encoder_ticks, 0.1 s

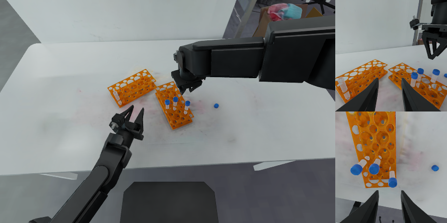R joints -71 16 101 -83 -92 -48 65, 572 -52 166, 1 -2 -100, 35 -93 2, 34. L joints -13 -19 -27 103 12 12 7, 480 125 175, 96 -28 -1, -28 -96 1, 36. Torso joints 20. Base. Camera 221 24 623, 49 -1 -87, 0 -100 1
1235,2232,3198,1100,1003,1500,2783,34,1905,1837,1746,3218,2189,2190,2125,36,20,0,0,2048

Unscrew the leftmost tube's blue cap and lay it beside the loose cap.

1246,2187,3189,1111,1000,1450,2780,36,1905,1831,1727,3226,2185,2169,2118,37,20,0,0,2048
